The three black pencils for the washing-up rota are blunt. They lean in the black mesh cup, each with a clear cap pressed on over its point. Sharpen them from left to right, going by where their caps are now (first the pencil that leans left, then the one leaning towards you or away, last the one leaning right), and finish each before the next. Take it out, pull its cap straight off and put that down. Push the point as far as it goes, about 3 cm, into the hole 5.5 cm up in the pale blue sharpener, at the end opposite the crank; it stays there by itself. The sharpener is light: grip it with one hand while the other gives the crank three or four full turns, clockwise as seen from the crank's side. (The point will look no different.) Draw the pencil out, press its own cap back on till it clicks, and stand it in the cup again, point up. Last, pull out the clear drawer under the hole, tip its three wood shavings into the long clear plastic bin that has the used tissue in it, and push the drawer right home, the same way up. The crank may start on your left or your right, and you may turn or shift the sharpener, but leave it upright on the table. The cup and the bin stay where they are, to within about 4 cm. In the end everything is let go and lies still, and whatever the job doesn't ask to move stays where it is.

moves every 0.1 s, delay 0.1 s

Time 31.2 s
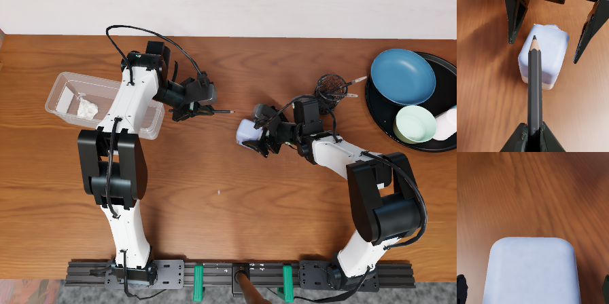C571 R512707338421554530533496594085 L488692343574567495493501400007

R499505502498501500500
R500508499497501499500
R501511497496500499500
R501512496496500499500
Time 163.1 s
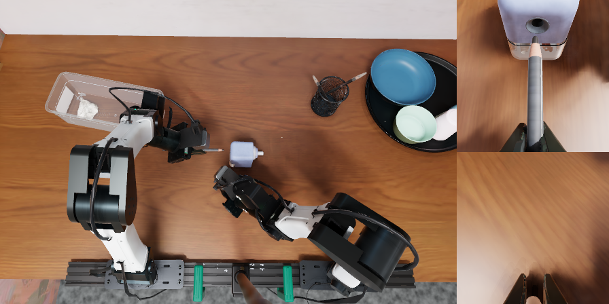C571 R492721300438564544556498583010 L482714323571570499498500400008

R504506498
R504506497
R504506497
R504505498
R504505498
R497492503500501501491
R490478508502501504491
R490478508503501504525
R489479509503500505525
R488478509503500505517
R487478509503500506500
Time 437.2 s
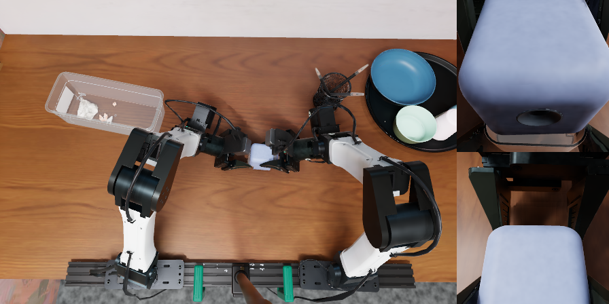C571 R521709319417556504503498600057 L517720321587547488486501401056

R496504492499497501490 L504495499
R496504493499497501490 L504494500
R496504493499497501490 L503495500
R496504493499497501490 L500496502501501497490
R496504493 L496497503501500496490
R496504493 L497497503501501496515
R496504493 L497497502500501497515
R497504494 L497497503500500497513
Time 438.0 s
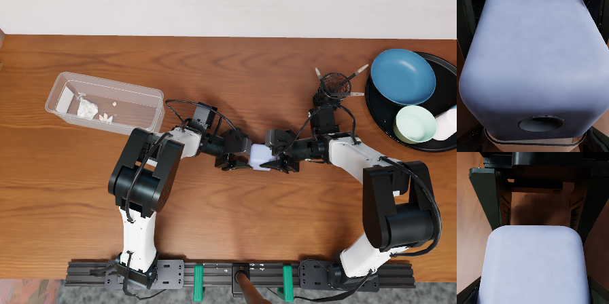C571 R520710318417556503501497600057 L518717319590541485482501402069

R499500497 L493508507502497503500
R499498498498501502490 L491515509502496507500
R499499498498501502490 L490518510503495509500
R500499498497501502490 L489519511503494510500
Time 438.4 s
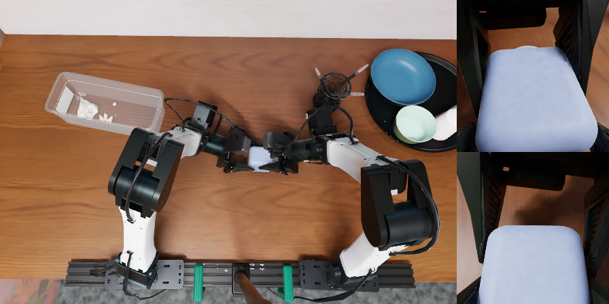C571 R520710318417556502500496600057 L520714318592535482480501402069

R500499498497501502490 L489520511503494510500
R500499498497501502490 L479516513505492513500
R500498498497501502490 L469512516506491515500
R500498498497501502490 L471512516507491515500
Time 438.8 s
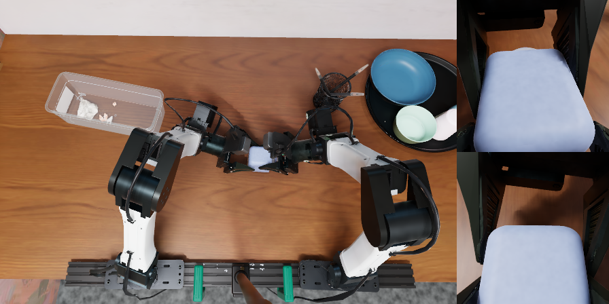C571 R520710318417556502500496600057 L518714317591536481480498402069

R500499498498501502490 L467514520509491515500
R500499498497501502490 L466519517507491516500
R500499498497501502490 L466521516506491517500
R500499498497501502490 L472519516507492516460
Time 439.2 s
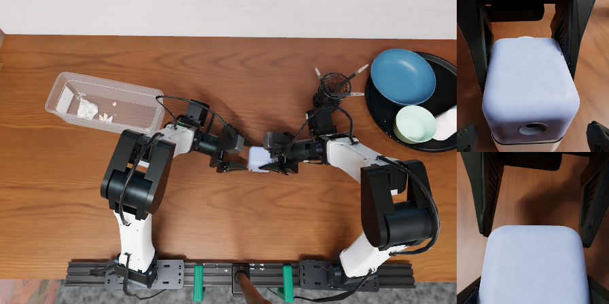C571 R520710318417556502500496600057 L513713319591539484484499401069

R500499498497501502490 L478518514507494514460
R500499498497501502490 L481518512507494514475
R500499498497501502490 L481518512506494513493
R500498498497501502490 L481518512505494513500
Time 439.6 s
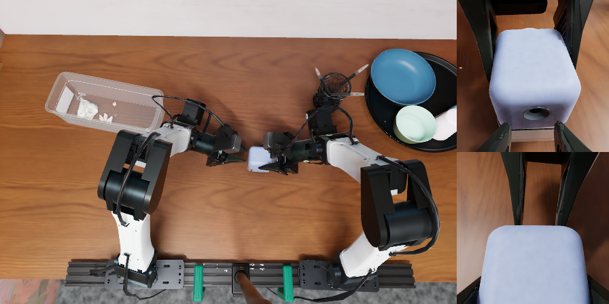C571 R520710318417556502500496600057 L512713319590540485484500401025

R500499498497501502490 L481518512505494513500
R500499499498501502490 L481518512504494513500
R500499499498501502490 L481518512504494513500
R500499498497501502490 L481516513505493513500
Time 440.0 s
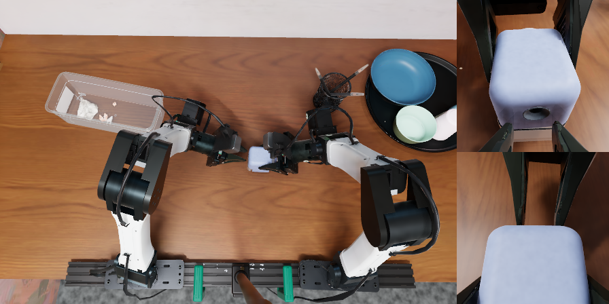C571 R520710318417556502500496600057 L512713319590540485483501401025

R500499498497501502490 L481514515506493513500
R500499499498501502490 L481518512504493513500
R500498499498501502490 L482522511504494513500
R500499499498501502490 L483525510503494514500
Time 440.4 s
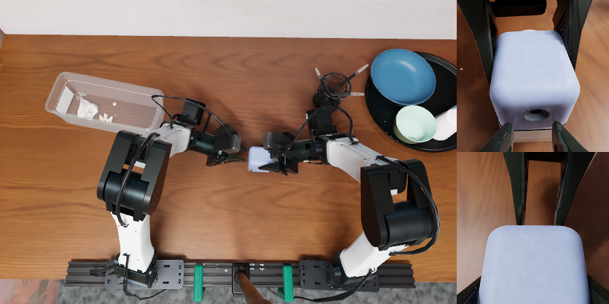C571 R520710317417556502500496600057 L512713319590540485483501401025

R500499499498501502490 L483528509502494514500
R500499499498501502490 L484530508502495514500
R500499499498501502490 L485533507501495514500
R500498499498501502490 L485533507501495514500
L484533507501495514500
L484531508501495514500
L484531508502495514500
L484531508502495514500
L484530508502495514500
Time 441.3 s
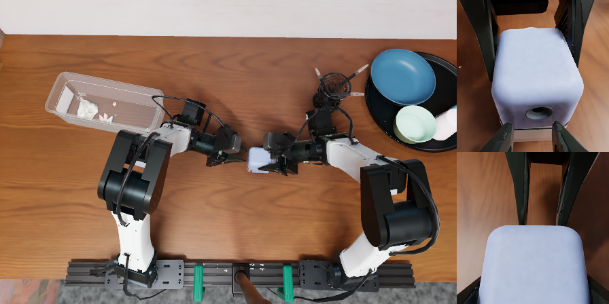C571 R520710317417555501500497600057 L512713319590541485483501401025

L484530508502495514500
L484530508502494514500
L484531508502495514500
L484531508501495514500
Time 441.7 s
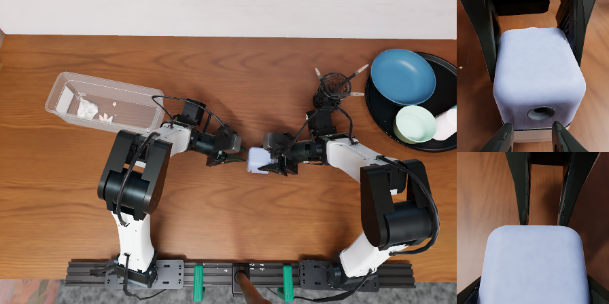C571 R520710317416555501500498600057 L512713319590540485483502401025

L483531507501495514500
L483531507501494514500
L483530507501494514500
L483530507501494514500
L483530507500494514500
L483530507500494514500
L483530507500494514500
L483530507500494514500
L484530507501494514500
L485528506501495513500
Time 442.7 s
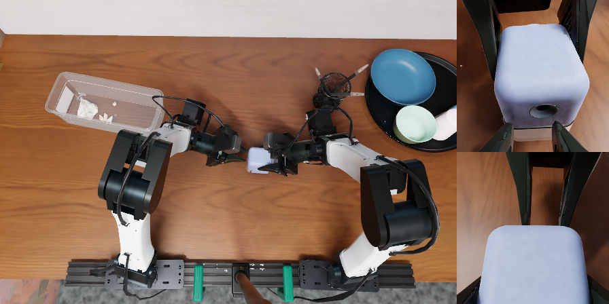C571 R520710317416555501500498600057 L512715320589542486484501401024

L486524505501496512500
L487521505501496511500
L488520504501496510500
L488520504501496510500
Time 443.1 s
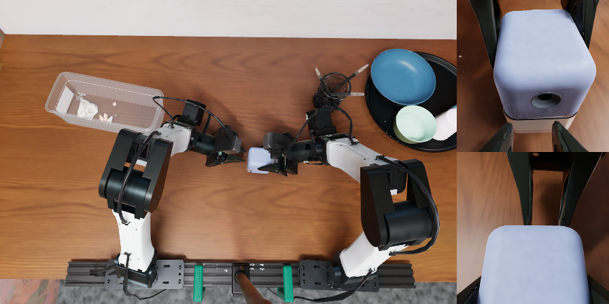C571 R520710317416555501500498600057 L511716320589544486484501401024

L488519504501496510500
L488519504501496510500
L483527505501495513500
L479533506501494516500
L477536507501493518500
L479533505501494516500
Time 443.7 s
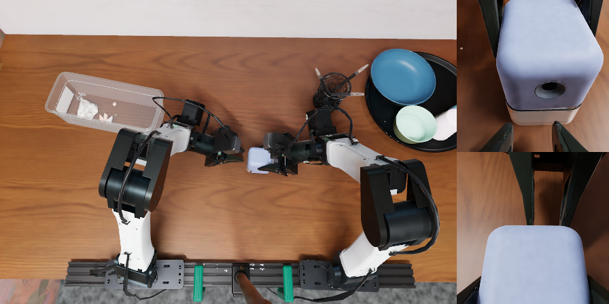C571 R520710317416555501500498600057 L509719321587548488486500401024

L482527503501495514500
L485523503501496512500
L492512501500498506500
L498501499500500501500
